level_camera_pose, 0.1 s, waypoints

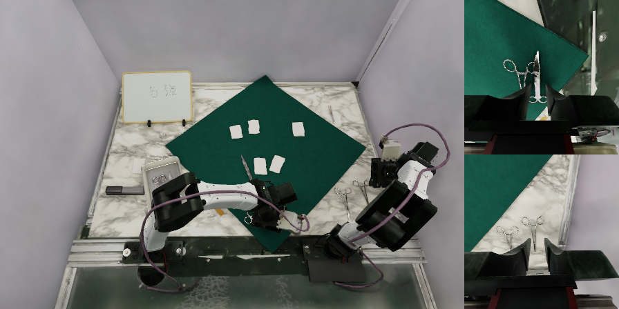R 522 872 381, 1 89 45, 100 -3 4, 33. L 113 932 253, 30 95 -12, -35 -1 -94, 36. Camera 950, 0 87 49, 100 0 0
R631718345501589545600497504033 L528733313530595488465499406036

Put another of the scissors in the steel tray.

R628710342498591541600501502034 L528734313530594488464499407036
